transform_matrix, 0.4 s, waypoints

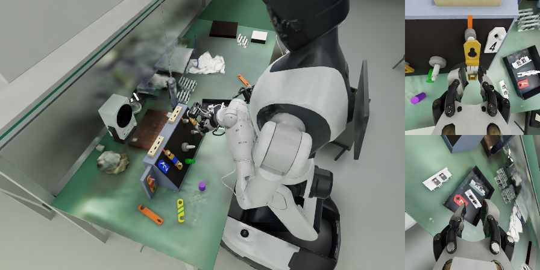R 260 -289 128, 71 41 -57, 70 -46 55, 35. L 353 -11 157, 69 -5 -72, 2 -100 9, 23. Camera 48 628 995, 26 -56 -79, -91 -41 0
right matrix: 0.036 0.698 0.715 0.260 0.792 -0.456 0.405 -0.289 0.609 0.552 -0.570 0.128; gripper: 0.035
left matrix: 0.725 0.018 0.689 0.353 0.073 -0.996 -0.051 -0.011 0.685 0.088 -0.723 0.157; gripper: 0.023

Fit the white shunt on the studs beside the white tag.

right matrix: 0.036 0.698 0.715 0.260 0.793 -0.456 0.405 -0.289 0.609 0.552 -0.570 0.128
left matrix: 0.697 0.082 0.712 0.359 0.078 -0.996 0.038 -0.012 0.712 0.029 -0.701 0.157; gripper: 0.000
